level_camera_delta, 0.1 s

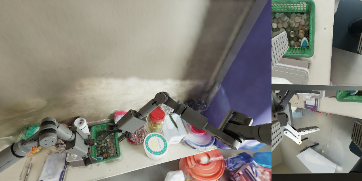R -117 603 322, -69 71 -18, 68 71 18, 81. L -211 703 297, 31 95 8, 25 1 -97, 81. Base. Head 0 41. Camera 957, 0 66 75, 100 -1 0

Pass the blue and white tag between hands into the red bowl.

R500500500500500500500 L500500500 B510502498
